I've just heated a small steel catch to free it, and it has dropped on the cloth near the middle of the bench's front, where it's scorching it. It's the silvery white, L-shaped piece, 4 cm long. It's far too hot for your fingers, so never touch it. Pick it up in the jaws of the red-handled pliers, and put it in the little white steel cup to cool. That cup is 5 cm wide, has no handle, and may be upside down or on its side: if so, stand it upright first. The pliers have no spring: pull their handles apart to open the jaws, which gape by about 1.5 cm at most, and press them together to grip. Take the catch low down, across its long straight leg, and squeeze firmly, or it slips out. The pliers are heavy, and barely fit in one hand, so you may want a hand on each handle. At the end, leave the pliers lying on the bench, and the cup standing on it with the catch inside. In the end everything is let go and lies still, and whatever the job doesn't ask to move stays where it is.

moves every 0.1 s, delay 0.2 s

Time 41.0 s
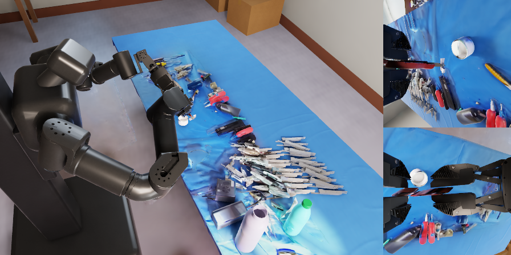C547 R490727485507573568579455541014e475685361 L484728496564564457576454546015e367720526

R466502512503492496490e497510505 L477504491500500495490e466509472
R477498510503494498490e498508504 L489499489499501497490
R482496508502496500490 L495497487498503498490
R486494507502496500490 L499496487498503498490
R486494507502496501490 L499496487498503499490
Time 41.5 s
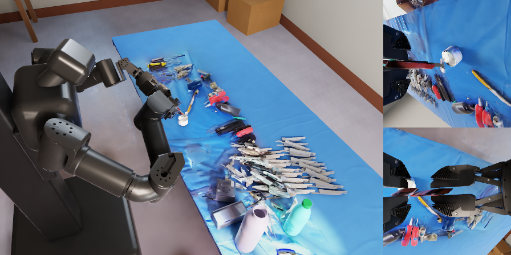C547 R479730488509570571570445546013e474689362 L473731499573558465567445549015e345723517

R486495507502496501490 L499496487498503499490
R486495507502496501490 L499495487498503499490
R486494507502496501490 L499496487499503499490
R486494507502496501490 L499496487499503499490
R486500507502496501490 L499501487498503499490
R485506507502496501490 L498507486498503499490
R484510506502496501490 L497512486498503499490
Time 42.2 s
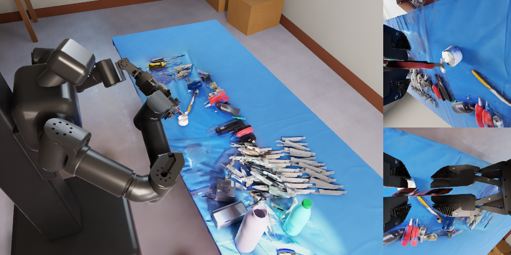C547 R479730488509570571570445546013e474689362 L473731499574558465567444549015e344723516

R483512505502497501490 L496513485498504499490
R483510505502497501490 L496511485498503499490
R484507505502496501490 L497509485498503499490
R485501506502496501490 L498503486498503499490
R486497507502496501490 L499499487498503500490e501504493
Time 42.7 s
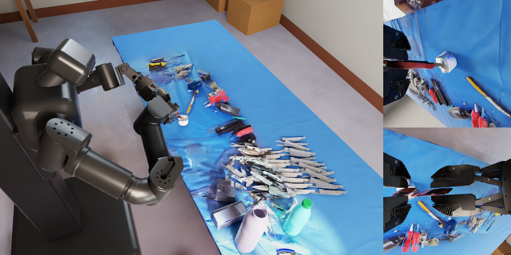C547 R478737488509570571570445546013e473692361 L472738498574557465567444549015e341723514

R487495507502496500490 L499496487498503499490e502504494
R487494507502496500490 L500496487498503499490
R487494507502497501490 L500496487498503499490
R487494507502497501490 L500495487498503499490
R486494507502497501490 L499496487498503499490
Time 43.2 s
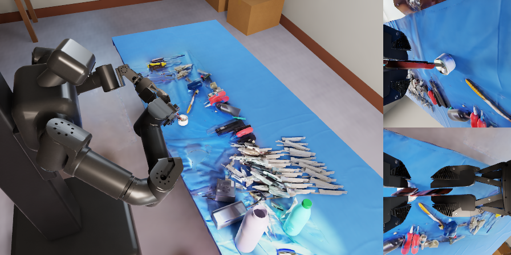C547 R478738488509570571569445546013e472692360 L471739498573558464567444549015e341724513

R486494507502496501490 L499496487498503499490
R486494507502496501490 L499496487498503499490
R487494507502496501490 L500496487498503499490
R491494504504495502490 L499496492496504497490
R495494500506494503490 L497497497494506496490
R499494497506494504490 L496499503494506496490
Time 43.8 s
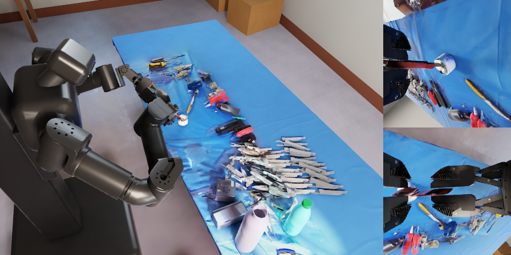C547 R478738488508570571569445546013e472692360 L471739498573557463568444548015e341724513

R504495494506495504490 L497501508495504497490e501505490
R503496497504497502490 L499502506497502498490e502506490
R501498500 L500502503
R500497502
R500497501
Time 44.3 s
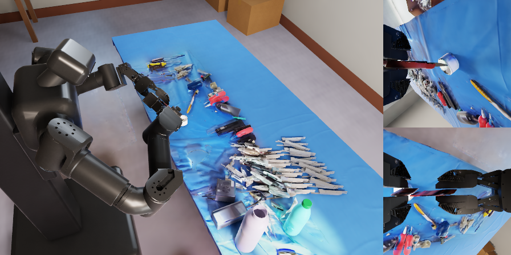C547 R478737486499564577569445547013e470692352 L470739499573550454568444547015e340725511

R500497501
R500497501
R500497501
R500497501
R500498501
R500498501
R499491502 L501493499
R499484502 L501486499
R501476498502500498490 L504478495501500498490
R503472493503500496490 L505475490503501496490e511509489
R508489478507502491490 L512491475507502491490e506511481
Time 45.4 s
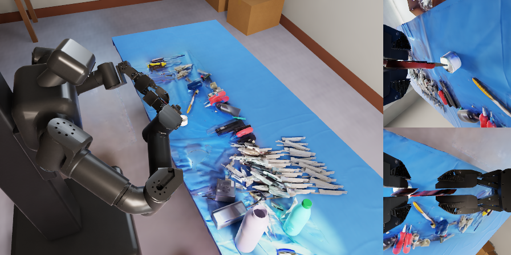C547 R478734485499564577569445547013e470691351 L470735499573550454568444548015e341725510

R513506465511503487490 L518507464509503487490
R512523457510503487490 L517523456509505487490
R512528458510503486490 L518528456510505487490
R511531462509503488490e470503464 L516531460510504489490
R510533465508503490490e474505475 L515532463509504490490
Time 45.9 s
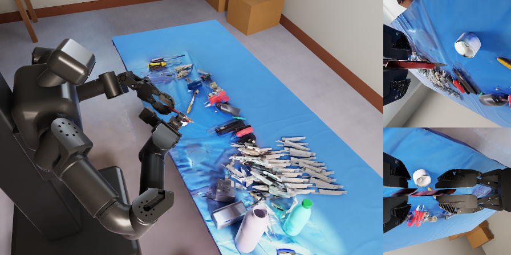C547 R486733471516549586556424533013e462689333 L479735485581540458555424534015e343728504

R511531469508503491490 L515531467508504490490
R510531471508502491490 L515530470507504491490
R506526481505501494490 L510526479505502495490
R502522489503501498490 L505522487502501498490
R500512497 L503513495
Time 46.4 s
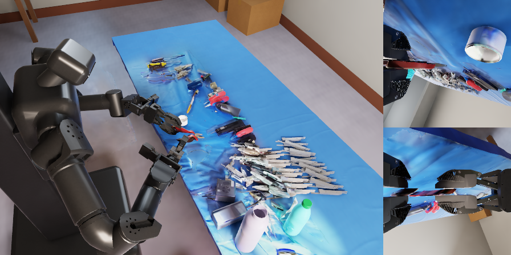C547 R493748454529532590540410518013e451691322 L486749469586530458540410518015e346730500

R499508500 L501509498
R499501502 L501503499
R498499502
R498499502
R498499502
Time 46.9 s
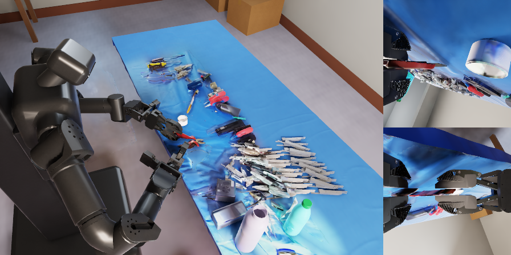C547 R494754452530530591539410517013e450693322 L487754467586530458539410517015e347731499

R498498502
R498498502
R498499502
R498499502
R498499502
R498499501
R498499501
R498499501500499500525 L500500500500500500524
R498499501500499500525 L500500500500500500524
R500500500500500500522 L499499499500500500520
R502501499499500500510 L499498499500501499509
R502501499
R502500499
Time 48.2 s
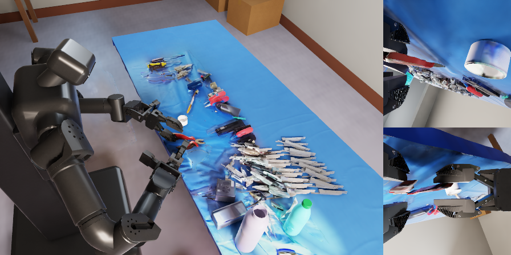C547 R493753453529529591540410516036e450693322 L488754467586529459539410517036e347731499

R502500499
R502500499
R504500495 L497500504
R506500491 L494500508
R512501482 L488501517
R516500475 L483500523
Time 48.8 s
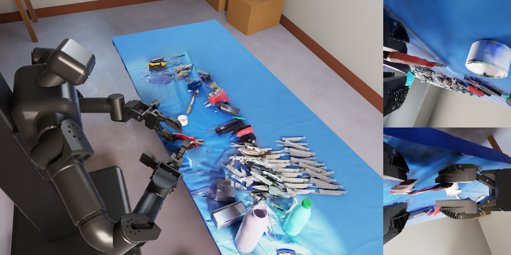C547 R493753452528530591540410517037e450692321 L487754467586529458539409517037e346730501

R518499468 L478500526
R515498466 L474498525
R509491463 L468489521
R505483461 L464483518
R499470464 L464472512
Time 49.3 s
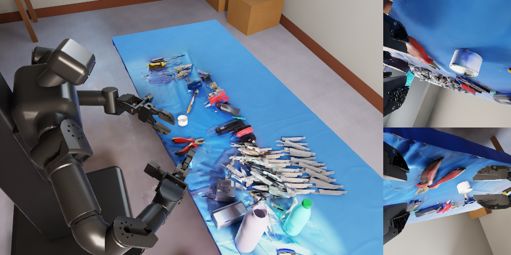C547 R499752437529529591540410517037e447684316 L476753478586528458538409517038e337725506

R494461467 L465464510
R494467477 L473470506
R495477486 L481482505e481488494
R496489494 L491493502e491495494
R499497499 L497498501
